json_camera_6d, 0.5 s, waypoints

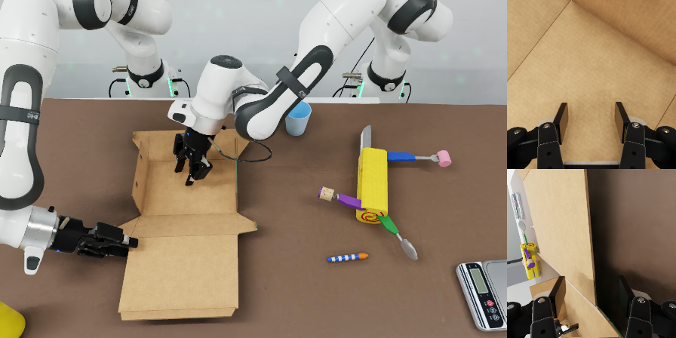R -285 180 909, 81 30 50, -58 46 67, 59. L -186 18 1062, -37 75 55, -60 -65 47, 52. Camera 896, 0 -59 -81
{"right": {"position": [-0.285, 0.180, 0.909], "rotation": [0.033, 0.834, -0.551, -0.585, 0.463, 0.666], "gripper": 0.059}, "left": {"position": [-0.186, 0.018, 1.062], "rotation": [-0.711, 0.149, -0.687, -0.595, -0.648, 0.475], "gripper": 0.052}}

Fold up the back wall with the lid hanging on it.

{"right": {"position": [-0.287, 0.184, 0.905], "rotation": [0.030, 0.826, -0.562, -0.577, 0.474, 0.665], "gripper": 0.059}, "left": {"position": [-0.182, 0.028, 1.078], "rotation": [-0.713, 0.146, -0.686, -0.593, -0.647, 0.479], "gripper": 0.053}}
